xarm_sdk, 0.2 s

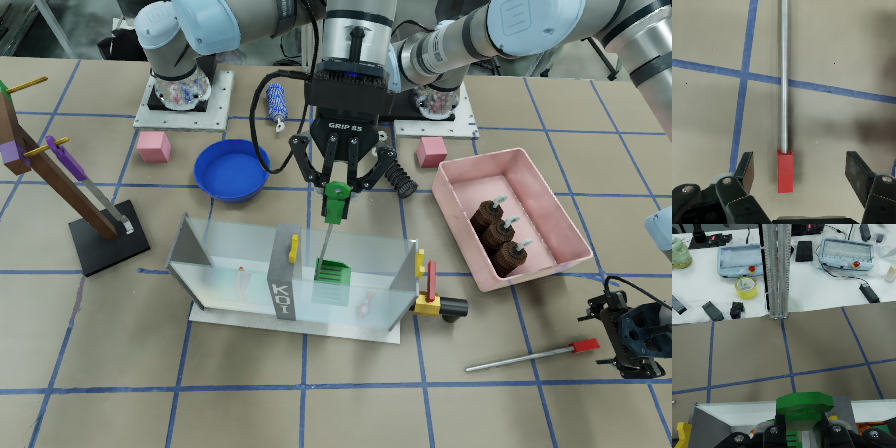R 616 36 390, 63 -9 -77, -12 -99 1, 23. L 728 541 114, -9 -7 -99, -98 -18 10, 74. Camera 874 6 796, -50 7 -87, 2 100 7
right.set_servo_cartesian([615.6, 36.0, 389.6, 178.9, -39.7, -6.3])
right.set_gripper_position(222)
left.set_servo_cartesian([727.8, 540.6, 114.1, 174.0, -3.1, -79.4])
left.set_gripper_position(719)

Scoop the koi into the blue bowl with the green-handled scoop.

right.set_servo_cartesian([616.3, 38.0, 363.8, 178.2, -39.5, -5.8])
right.set_gripper_position(4)
left.set_gripper_position(722)
